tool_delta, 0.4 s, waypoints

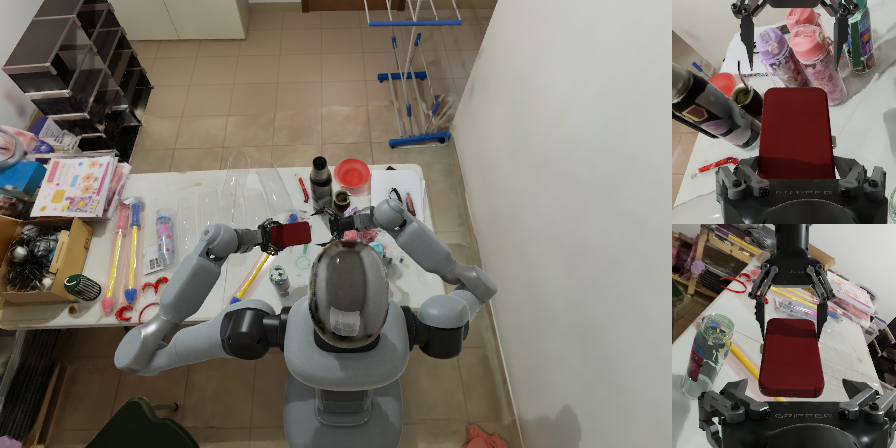R -97 1128 591, -87 48 8, -16 -44 88, 100. L -199 1152 583, 50 74 45, 16 43 -89, 82. Camera 1410, -1 88 48, 100 1 0

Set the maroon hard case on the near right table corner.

R501500503501501502501 L502498501500500500459
